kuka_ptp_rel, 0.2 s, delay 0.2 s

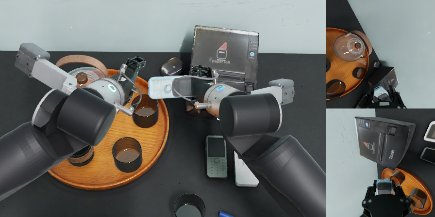R joints 40 17 -41 -90 128 -30 -60, 592 -27 172, 68 29 -67, -69 -4 -72, 44. L joints -55 38 57 -107 -134 -29 63, 558 90 238, 74 -22 -63, 54 -38 76, 45. Camera 96 16 848, 54 2 -84, 4 -100 0

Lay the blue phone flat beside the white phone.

R: PTP_REL {A1 1.28, A2 4.46, A3 -0.41, A4 -0.29, A5 1.97, A6 7.76, A7 -2.43}
R: GRIP(0.0)
L: PTP_REL {A1 7.57, A2 6.84, A3 -6.81, A4 -0.89, A5 -0.35, A6 13.35, A7 -7.70}
L: GRIP(44.4)
